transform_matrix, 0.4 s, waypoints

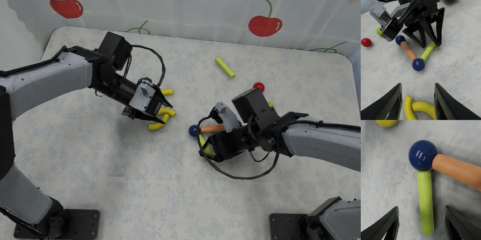R 196 -69 30, 0 63 -78, 47 -69 -56, 59. L 265 55 109, -21 -79 -58, -89 40 -23, 43. Camera -11 2 696, 40 2 -92, 2 -100 -1
right matrix: 0.883 0.469 -0.001 0.196 0.364 -0.685 0.631 -0.069 0.296 -0.557 -0.776 0.030; gripper: 0.059
left matrix: -0.414 -0.886 -0.206 0.265 -0.463 0.400 -0.791 0.055 0.784 -0.232 -0.576 0.109; gripper: 0.043

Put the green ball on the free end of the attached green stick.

right matrix: 0.876 0.475 0.080 0.215 0.335 -0.720 0.607 -0.099 0.347 -0.505 -0.790 0.085; gripper: 0.060
left matrix: -0.595 -0.734 -0.329 0.250 -0.551 0.670 -0.498 -0.010 0.586 -0.115 -0.802 0.091; gripper: 0.042
